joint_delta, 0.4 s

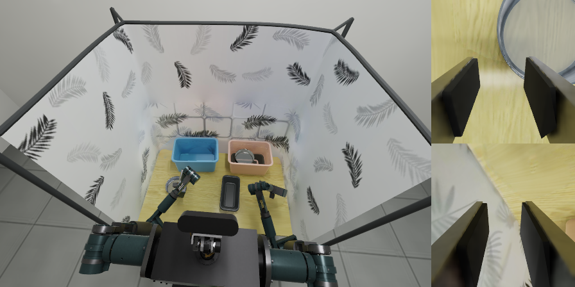R joints -81 91 69 -112 146 -109 30, 452 -386 149, 32 -47 -82, 44 84 -31, 22. L joints -105 -106 132 -97 15 129 -128, 413 237 109, -1 26 -96, 100 5 0, 33. Camera -96 -26 1281, 62 4 -78, 8 -100 1

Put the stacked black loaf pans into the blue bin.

R500500500500500500500501 L484498519512479508474499
